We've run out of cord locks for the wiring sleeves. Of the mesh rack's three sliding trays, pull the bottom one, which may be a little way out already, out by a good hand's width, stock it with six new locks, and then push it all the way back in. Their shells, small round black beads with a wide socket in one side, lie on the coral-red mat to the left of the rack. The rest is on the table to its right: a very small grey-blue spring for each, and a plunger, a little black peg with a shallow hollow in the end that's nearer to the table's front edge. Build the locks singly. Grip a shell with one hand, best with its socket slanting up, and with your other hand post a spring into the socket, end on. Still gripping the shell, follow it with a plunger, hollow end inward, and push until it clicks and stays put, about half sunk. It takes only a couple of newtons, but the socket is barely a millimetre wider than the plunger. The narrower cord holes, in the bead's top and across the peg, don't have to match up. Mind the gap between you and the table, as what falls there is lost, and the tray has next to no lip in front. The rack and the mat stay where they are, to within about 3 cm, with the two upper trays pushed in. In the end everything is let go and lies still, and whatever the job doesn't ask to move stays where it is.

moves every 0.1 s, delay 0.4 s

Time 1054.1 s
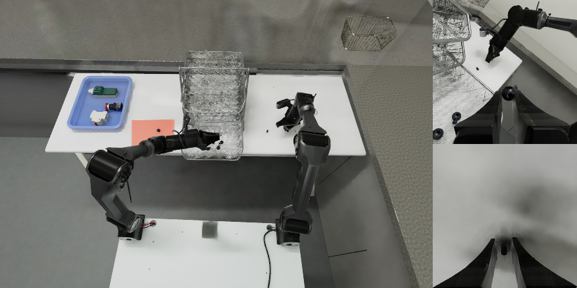C561 R582742406499600506592498538016 L501699368594520528534444424014

R500506499
R500505499
R499504499
R500503499
hold
hold
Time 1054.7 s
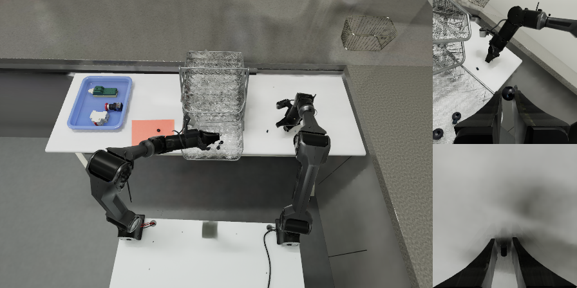C561 R582742406499600506593498538016 L501699368594520528534444424014

R499501500
R500502500
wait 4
R499501500500500500490
R500501500500500500490
hold
hold
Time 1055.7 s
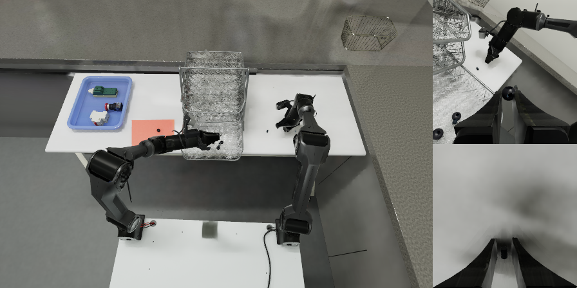C561 R582744406499600505593499538016 L501699368594520528534444424014

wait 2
R493476496503500502506
R486451492507499503500
R469441483512497508500
R454439477517495512500
R443446472520493514500
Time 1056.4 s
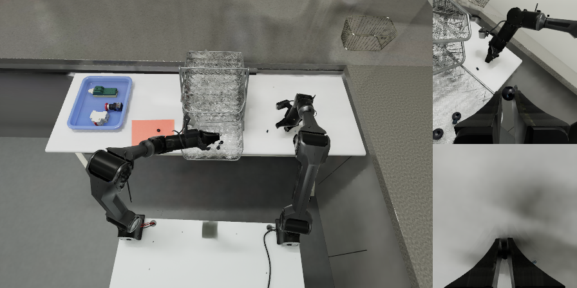C561 R582743406499600506593499537006 L501699368594520528534444424014

R437451472523493514500
R436451473525493513500
R438452474526494513500
R442455478524494513500
R446459481522495513500
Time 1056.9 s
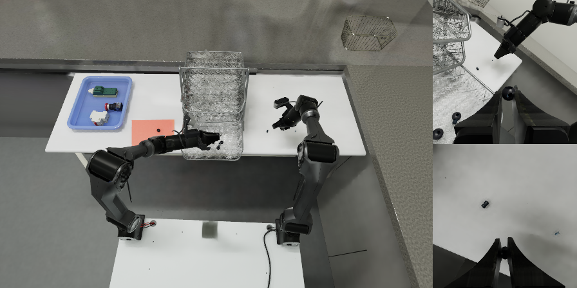C561 R569724395487597522591503541006 L501699368594520528534444424014

R442461485517493516500
R436461487513491518500
R428463492504488523500
R423466495496485527500
R421468498489481529500
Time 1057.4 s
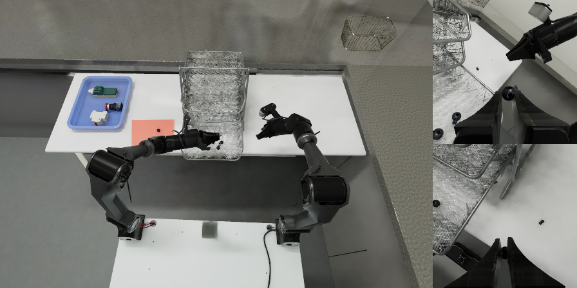C561 R542705381467581548585503553006 L501699368594520528534444424014

R421472499485479529500
R429477499485479527500
R437478499486481525500
R457489494491487518500
R475498489494493512500
